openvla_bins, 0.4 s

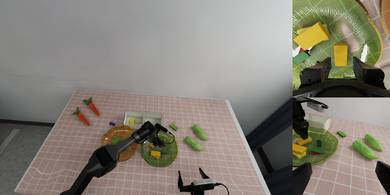R 224 381 706, -5 -50 87, 98 -17 -4, 100. L 45 288 905, 12 57 81, -78 -44 43, 44. Camera 903, 3 -68 -73

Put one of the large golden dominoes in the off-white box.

128 128 128 128 128 128 255 127 135 136 128 128 128 116
